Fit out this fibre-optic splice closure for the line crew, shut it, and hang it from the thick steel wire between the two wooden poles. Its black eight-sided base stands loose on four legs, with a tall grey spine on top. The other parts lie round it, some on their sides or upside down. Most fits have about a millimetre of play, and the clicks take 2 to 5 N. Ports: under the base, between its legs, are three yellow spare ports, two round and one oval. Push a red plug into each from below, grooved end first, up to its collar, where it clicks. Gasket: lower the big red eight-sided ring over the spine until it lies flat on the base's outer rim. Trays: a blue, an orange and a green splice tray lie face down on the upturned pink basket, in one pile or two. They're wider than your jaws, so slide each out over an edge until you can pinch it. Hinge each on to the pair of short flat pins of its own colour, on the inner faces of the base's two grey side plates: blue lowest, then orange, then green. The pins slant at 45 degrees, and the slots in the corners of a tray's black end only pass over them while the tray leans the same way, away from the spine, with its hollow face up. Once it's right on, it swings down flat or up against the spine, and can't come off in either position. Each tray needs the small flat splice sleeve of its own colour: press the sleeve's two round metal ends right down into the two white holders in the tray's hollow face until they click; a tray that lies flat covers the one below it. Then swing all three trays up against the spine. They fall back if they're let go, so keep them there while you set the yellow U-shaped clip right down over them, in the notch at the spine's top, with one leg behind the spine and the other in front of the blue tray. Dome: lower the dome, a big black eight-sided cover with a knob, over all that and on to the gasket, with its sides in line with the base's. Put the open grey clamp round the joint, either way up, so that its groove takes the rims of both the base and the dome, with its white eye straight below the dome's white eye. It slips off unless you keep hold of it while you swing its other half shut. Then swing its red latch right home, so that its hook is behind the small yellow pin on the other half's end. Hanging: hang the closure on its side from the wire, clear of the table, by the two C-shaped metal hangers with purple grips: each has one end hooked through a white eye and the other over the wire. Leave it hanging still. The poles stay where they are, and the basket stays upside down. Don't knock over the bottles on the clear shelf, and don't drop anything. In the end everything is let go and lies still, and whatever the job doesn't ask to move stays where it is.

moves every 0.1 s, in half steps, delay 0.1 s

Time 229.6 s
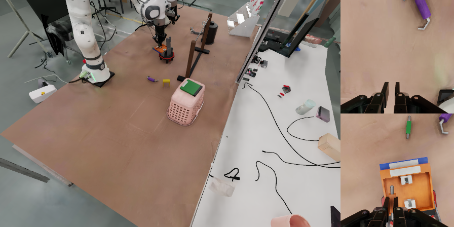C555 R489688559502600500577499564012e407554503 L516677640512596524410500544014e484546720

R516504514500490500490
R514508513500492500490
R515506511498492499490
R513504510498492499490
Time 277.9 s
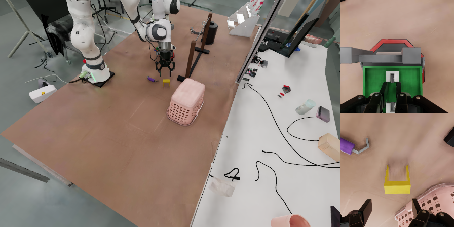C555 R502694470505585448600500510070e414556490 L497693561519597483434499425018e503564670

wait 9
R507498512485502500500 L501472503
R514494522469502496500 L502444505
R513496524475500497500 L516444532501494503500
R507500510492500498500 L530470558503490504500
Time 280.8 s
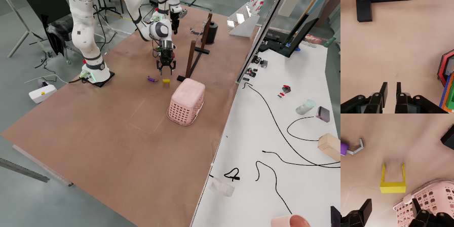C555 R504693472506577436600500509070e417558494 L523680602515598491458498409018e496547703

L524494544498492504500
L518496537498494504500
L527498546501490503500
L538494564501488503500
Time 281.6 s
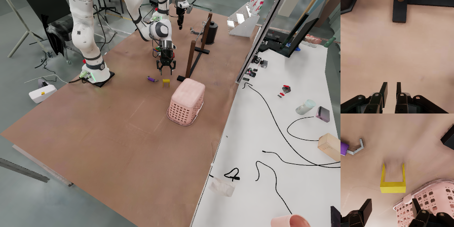C555 R504693472506577436600500509070e417558494 L534678621512599494470497405018e491545715

L513496528499496502500
L509498519
L508500517499496502500
L508500515
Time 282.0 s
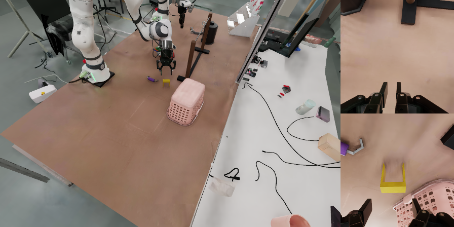C555 R504693472506577436600500509070e417558494 L537678625511599494473497404018e490545718

L508498515
L507498514500498500500
L507498514
L504500511
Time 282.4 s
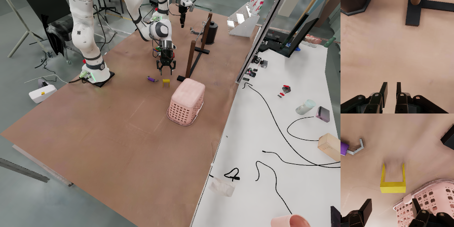C555 R504693472506577436600500509070e417558494 L539678628511599494475497403018e489545719

L500500504
hold
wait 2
R500522500
R499546497
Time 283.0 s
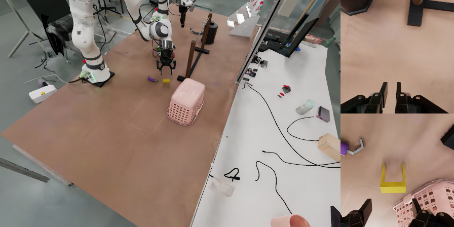C555 R504693472506577436600500509070e418558494 L539678629511599494475497403018e489545720

R502552492
R508540488
R509518486
R505518485
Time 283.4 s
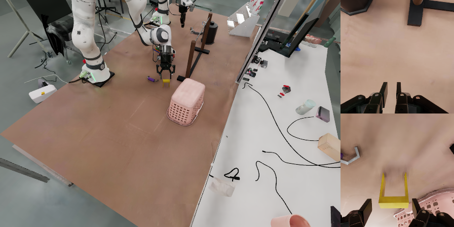C555 R503702471506577436600500509070e423561495 L539678629511599494475497403018e489545720

R503514488
R504510491
R506504496
R504506495
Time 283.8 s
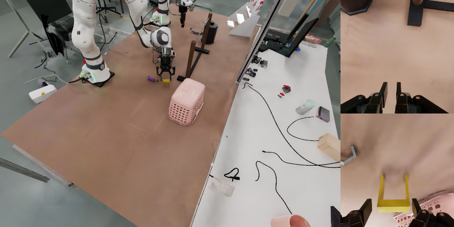C555 R503704469506577436600500509070e424562495 L539678629511599494475497403018e489545720

R504506497500500500460
R504504497500500500460
R505502498498500499460
R503502499498500499460
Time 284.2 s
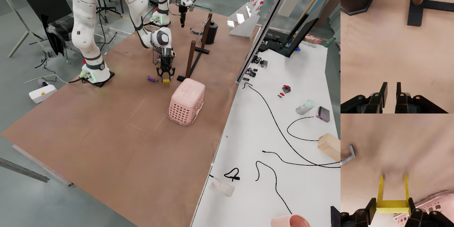C555 R504704468506577436600500509054e424563495 L539678629511599494475497403018e489545720

R503502499500500500460
R503502499500500500460
R503502499500500500460
hold
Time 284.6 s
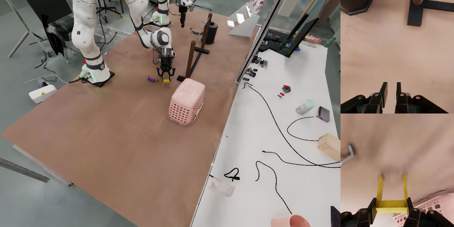C555 R504704468506577436600500509052e424563494 L539678629511599494475497403018e489545720

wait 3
R500482500507502499490
R500462500514504498490
R496460498527506495490
R492476498534508494490
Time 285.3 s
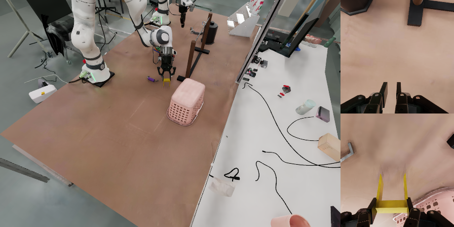C555 R505701468506581442600498507052e422561492 L539678629511599494475497403018e489545720

R489498499540508494490
R496498498537510495490
R496494503537510495490
R494496504537508495490
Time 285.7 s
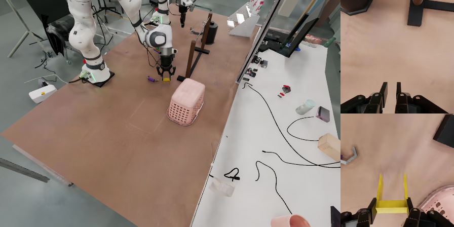C555 R504700468507593465600492498052e416557485 L539678629511599494475497403018e489545720

R494500504538508494490
R494498499538508494490
R496498505538508494490
R497498505540508494490
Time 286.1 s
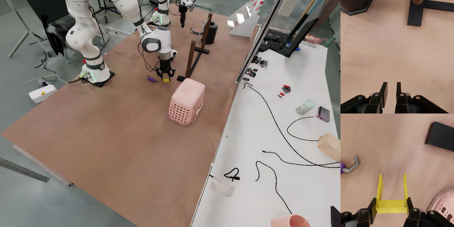C555 R504700468510599490599489489052e413555480 L539678629511599494475497403018e489545720

R496498503538508494490
R498500504539508492490
R497502505539508492490
R498502504539508492490
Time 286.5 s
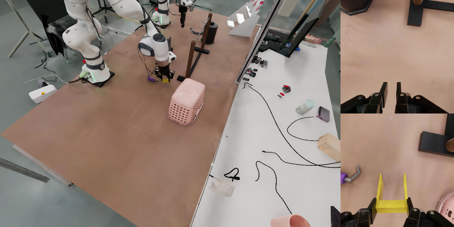C555 R503701468514598516597489479052e412556474 L539678629511599494475497403018e489545720

R502502501539508492490
R502504501539508492490
R502508501539508492490
R501508498538508494490
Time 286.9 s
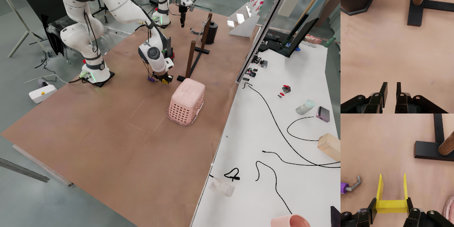C555 R503703467521589541595492469052e413558465 L539678629511599494475497403018e489545720

R501512498535508492490
R502512496530506492490
R501510498523506493490
R501506498518504495490
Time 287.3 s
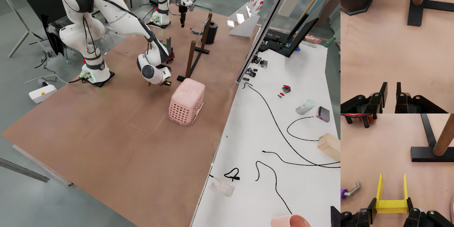C555 R502706466527575560592497462052e415564454 L539678629511599494475497403018e489545720

R500506500515504496490
R500508500517502497490
R502508496518504495490
R503504495513504495490
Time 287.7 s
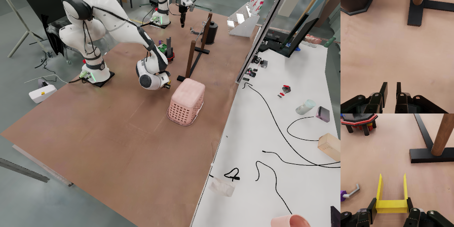C555 R502708466531567567591500459052e416568448 L539678629511599494475497403018e489545720

R498500499505500498490
R500496504
R503494504
R500496500
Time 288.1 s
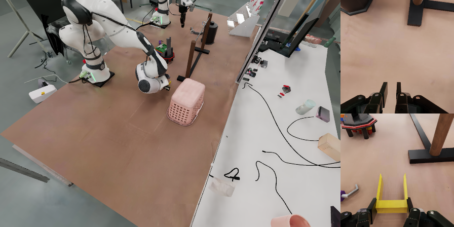C555 R502709465532564570591500458052e416570445 L539678629511599494475497403018e489545720

R498496499
R497496501
R497496501
hold
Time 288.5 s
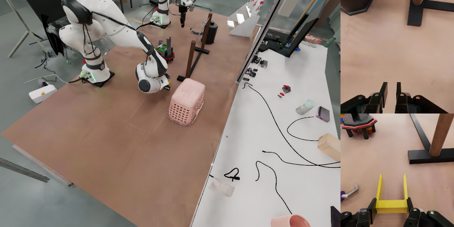C555 R502709465532564570591500458052e416570445 L539678629511599494475497403018e489545720

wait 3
R500508500
R500518500
R502524501
R504522500
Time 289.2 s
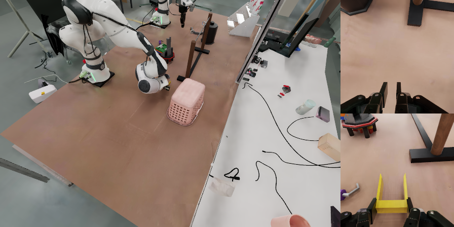C555 R502711465532564570591501459052e417570444 L539678629511599494475497403018e489545720

R505514498
R504514497
R503516499
R504518500
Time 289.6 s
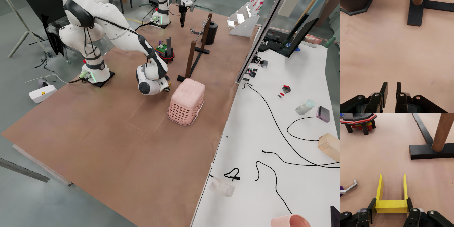C555 R502714465532564570591501459052e418572443 L539678629511599494475497403018e489545720

R504512500501502498518
R505504498501502498518e496506489
R503502499500502500518
R500502500500500500512
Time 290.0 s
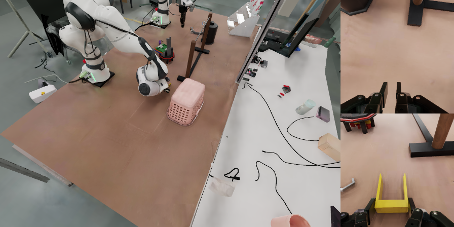C555 R502715465532564570591500458063e419574442 L539678629511599494475497403018e489545720

hold
hold
hold
hold
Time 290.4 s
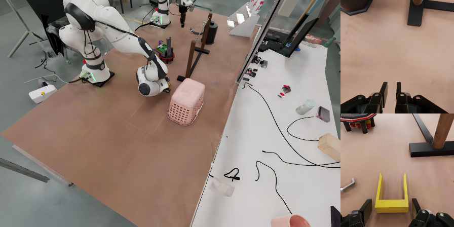C555 R502715465532564570591500458070e418574441 L539678629511599494475497403018e489545720

hold
hold
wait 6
R498478490
R493456481
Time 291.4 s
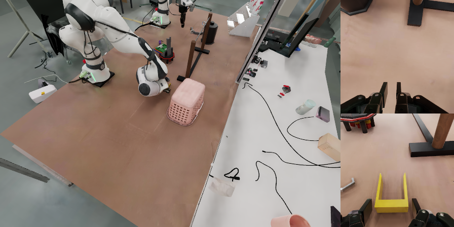C555 R502715465532564570591500458070e418573441 L539678629511599494475497403018e489545720

R489438477
R482440481
R488470492
R494492499
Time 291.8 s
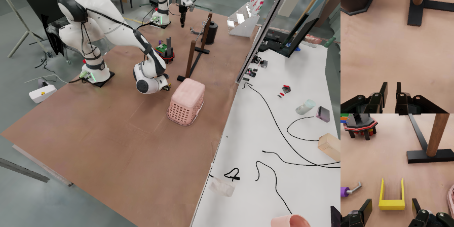C555 R501705461533564570591500458070e413568445 L539678629511599494475497403018e489545720

R498504504
hold
hold
hold
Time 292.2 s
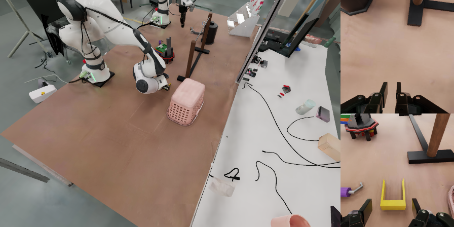C555 R500704461532564570591500458070e413567445 L539678629511599494475497403018e489545720

hold
hold
R500522504
R501544507
R506552511
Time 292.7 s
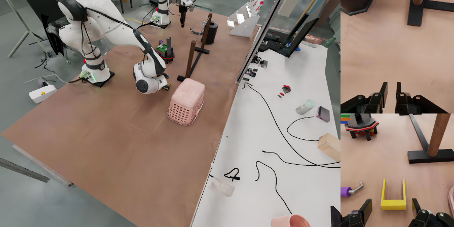C555 R500707461532564570591501458070e413568445 L539678629511599494475497403018e489545720

R510540511
R512518512
R511514514
R508512511
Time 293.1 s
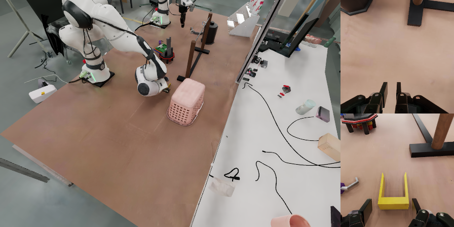C555 R501713464532564570591501458070e417573442 L539678629511599494475497403018e489545720

R506510505
R505504503
R507504503
R505504503498500499460e495506487
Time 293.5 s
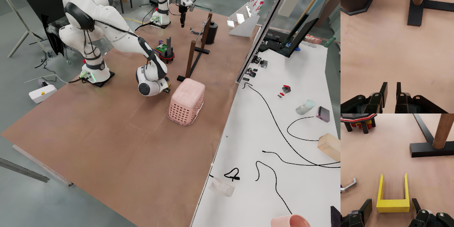C555 R501715465532564570591501458070e418574441 L539678629511599494475497403018e489545720

R504504502498500499460e495506487
R500500500500500500460
R498500499501500498460
R500502500501500498460
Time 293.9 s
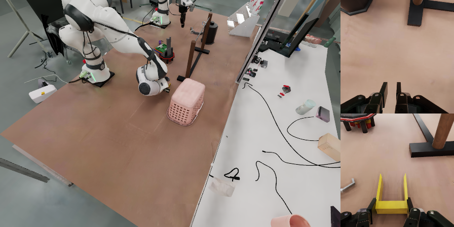C555 R502715466532564570591500458052e417574440 L539678629511599494475497403018e489545720

R502500501500500500460
R502500501500500500460
hold
hold
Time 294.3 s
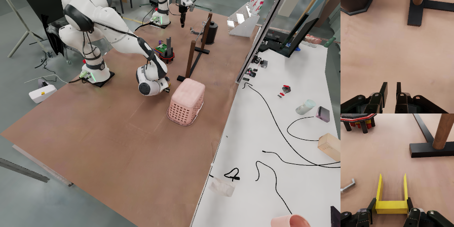C555 R502715466532564570591500458052e417574440 L539678629511599494475497403018e489545720

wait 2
R501474498
R500448496
R497452496
R494480499
R496508505
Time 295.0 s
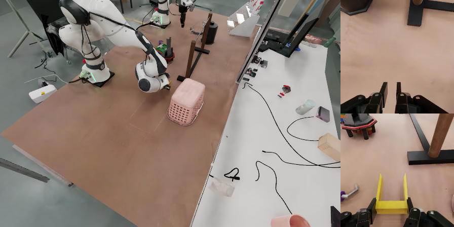C555 R502708465532564570591500458052e414569443 L539678629511599494475497403018e489545720

R500506500
R501496498
hold
hold
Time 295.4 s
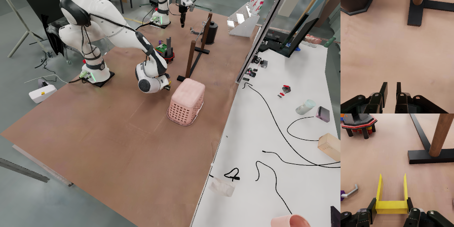C555 R502709465532564570591500458052e415570443 L539678629511599494475497403018e489545720

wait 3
R500508500
R500518500
R500524500
R503524499
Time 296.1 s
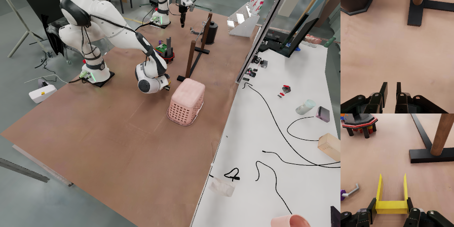C555 R502710465532564570591500458052e415571442 L539678629511599494475497403018e489545720

R504516497
R504514497
R503516499
R503520499
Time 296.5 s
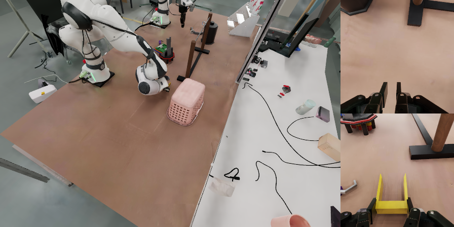C555 R502713465532564570591500458052e416573440 L539678629511599494475497403018e489545720

R503514499500502500518
R503506499500502500518
R503502499500500500518
R502502501500500500512
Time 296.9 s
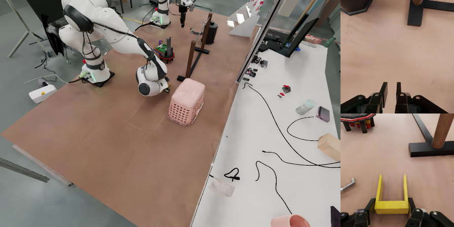C555 R502715465532564570591500458063e417575439 L539678629511599494475497403018e489545720

hold
hold
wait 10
R495478491
R491456482
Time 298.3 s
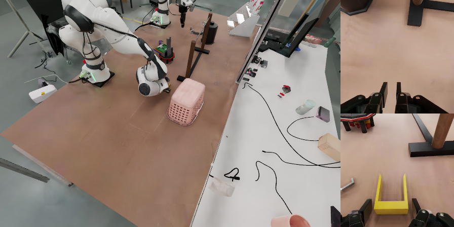C555 R502715465533564570591500458070e417574440 L539678629511599494475497403018e489545720

R487438476
R482440478
R487470490
R492492498
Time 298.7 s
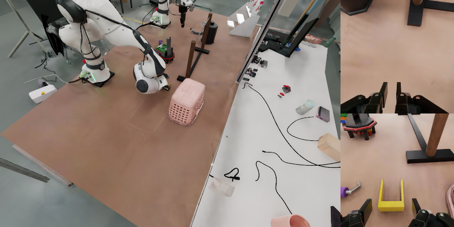C555 R501705461533564570590499457070e412568443 L539678629511599494475497403018e489545720

R496504505
hold
hold
hold
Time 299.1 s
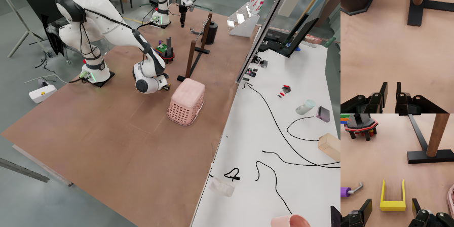C555 R500705461533564570591500458070e412568444 L539678629511599494475497403018e489545720

hold
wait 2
R499522502
R498544504
R503552508
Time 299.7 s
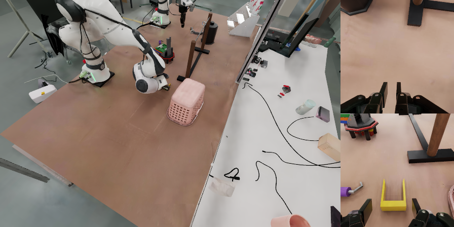C555 R500706461532564570591500458070e412568443 L539678629511599494475497403018e489545720

R510540511
R515520511
R511514514
R508512511
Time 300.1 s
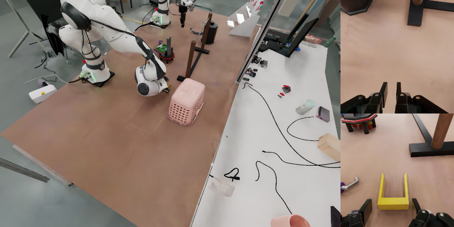C555 R501714464532564570591501458070e415573440 L539678629511599494475497403018e489545720

R506508505
R505506503
R505506503
R505506503500502500460
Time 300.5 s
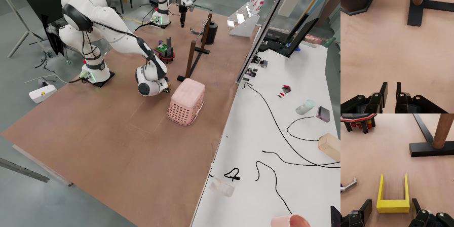C555 R501715465532564570591500458070e416574439 L539678629511599494475497403018e489545720

R506504501501502498460e496506489
R504500500501500498460e495504491
R503502499500500500460
R501502498500500500460
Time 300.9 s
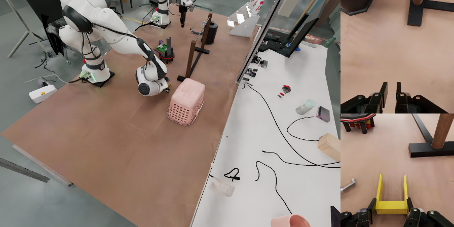C555 R502715465533564570591500458052e416575439 L539678629511599494475497403018e489545720

R502502501500500500460
R500502500500500500460
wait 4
R501476498
R503448499
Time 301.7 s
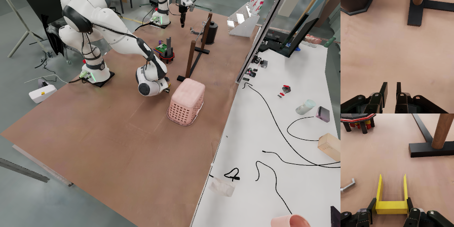C555 R502715465533564570591500458052e416574439 L539678629511599494475497403018e489545720

R501450503
R497476505
R495504506
hold
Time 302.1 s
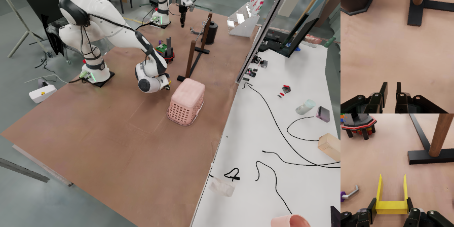C555 R502709465532564570591500458052e414570442 L539678629511599494475497403018e489545720

R503492499
R501492503
R499496502
hold
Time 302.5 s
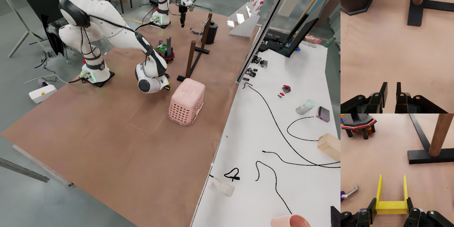C555 R502709465532564570591500458052e414570442 L539678629511599494475497403018e489545720

hold
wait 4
R498510499
R498518499
R500524500
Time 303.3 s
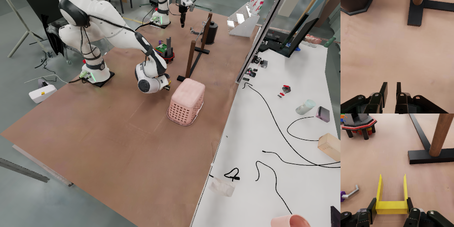C555 R502709465532564570591500458052e414571441 L539678629511599494475497403018e489545720

R503522499
R505516498
R503516499
R503518499
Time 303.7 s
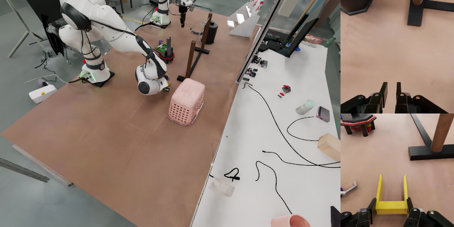C555 R502713465533563570591500457052e415573440 L539678629511599494475497403018e489545720

R501520498
R504512497498500499518
R503506499498498499518
R503502499500500500518
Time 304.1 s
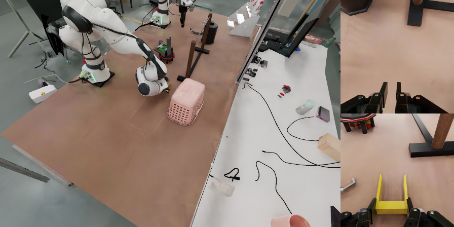C555 R502715465533564570591500458055e416575438 L539678629511599494475497403018e489545720

R500502500500500500512
hold
hold
hold
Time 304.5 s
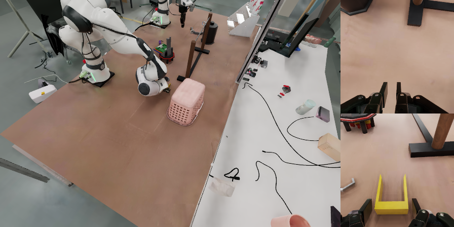C555 R502715465533564570591500458070e416574439 L539678629511599494475497403018e489545720

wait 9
R498478490 L478508485504512495482
R493456481 L454518470509526491482
R492456485 L454518470506520492486
R485464508 L461518471505518494500
